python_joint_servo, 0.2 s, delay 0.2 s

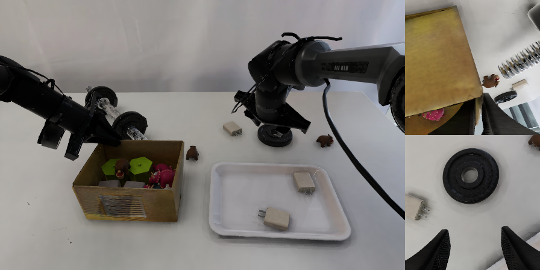R joints 23 125 -98 -23 48 74, 501 -168 101, 47 -21 -86, -59 -80 -13, 49. L joints -1 126 -93 -52 67 -55, 458 183 95, 17 -66 -73, 96 -5 27, 6. Camera -8 -16 457, 80 1 -60, 0 -100 -1
right.servo_j([0.396, 2.186, -1.704, -0.400, 0.837, 1.293])
right.gripper.move(0.049)
left.servo_j([-0.010, 2.196, -1.618, -0.904, 1.174, -0.962])
left.gripper.move(0.006)

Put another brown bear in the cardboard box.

right.servo_j([0.282, 2.253, -1.817, -0.367, 0.937, 1.278])
right.gripper.move(0.051)
left.gripper.move(0.001)
